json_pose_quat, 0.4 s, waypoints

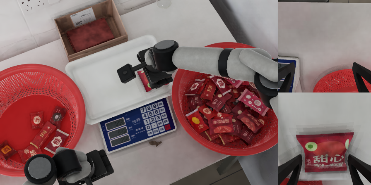R 517 -108 110, 6 -1 -100, 100 -5 6, 70. L 312 190 130, 1 2 -100, -2 100 2, 89. Camera 48 159 1181, 37 -17 -91, -42 -91 0
{"right": {"position": [0.517, -0.108, 0.110], "rotation": [0.023, 0.725, 0.688, 0.016], "gripper": 0.070}, "left": {"position": [0.312, 0.190, 0.130], "rotation": [0.007, -0.009, 1.000, 0.009], "gripper": 0.089}}

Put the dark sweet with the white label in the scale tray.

{"right": {"position": [0.501, -0.162, 0.161], "rotation": [0.013, 0.783, 0.619, 0.054], "gripper": 0.051}}
